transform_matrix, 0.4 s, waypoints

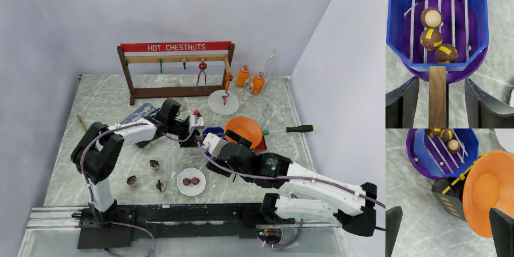R 183 -139 208, 73 29 -62, 67 -50 55, 88. L 293 -41 100, 0 -88 -48, -100 0 -1, 46. Camera -175 17 953, 52 -4 -85, -2 -100 3
right matrix: 0.153 0.672 0.725 0.183 0.814 -0.501 0.293 -0.139 0.560 0.546 -0.623 0.208; gripper: 0.088
left matrix: -0.007 -1.000 0.002 0.293 -0.481 0.001 -0.877 -0.041 0.876 -0.007 -0.481 0.100; gripper: 0.046

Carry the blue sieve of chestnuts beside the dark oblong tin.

right matrix: 0.149 0.672 0.726 0.183 0.812 -0.502 0.298 -0.138 0.565 0.545 -0.620 0.210
left matrix: 0.007 -1.000 0.006 0.298 -0.481 -0.008 -0.877 -0.043 0.877 0.003 -0.481 0.093; gripper: 0.001
